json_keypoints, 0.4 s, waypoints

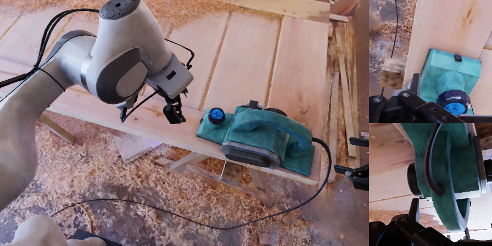R 441 -304 992, 25 69 -68, -93 38 4, 88. L 473 101 952, 11 -28 -95, 97 23 4, 88. Camera 133 -10 1557, 43 14 -89, 31 -95 0
{"right": {"points": [410.7, -386.6, 1074.3, 490.9, -324.7, 990.4, 391.3, -284.0, 994.3]}, "left": {"points": [460.0, 135.5, 1066.8, 525.0, 113.8, 954.6, 420.4, 88.9, 950.4]}}

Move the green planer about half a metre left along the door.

{"right": {"points": [471.1, -367.4, 1075.8, 533.8, -281.0, 999.1, 426.8, -270.3, 999.0]}, "left": {"points": [511.7, 58.1, 1071.9, 562.6, 21.4, 956.3, 455.4, 31.5, 956.1]}}
